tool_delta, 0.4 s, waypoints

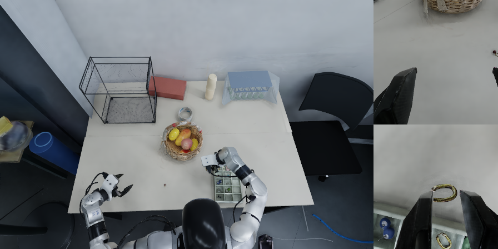R 122 992 297, -45 89 -12, -21 3 98, 22. L -257 912 215, 58 50 64, 74 -1 -67, 63. Camera 1056, 1 88 48, 100 -1 0

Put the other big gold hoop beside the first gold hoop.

R455505473498492499478 L500500500500500500501
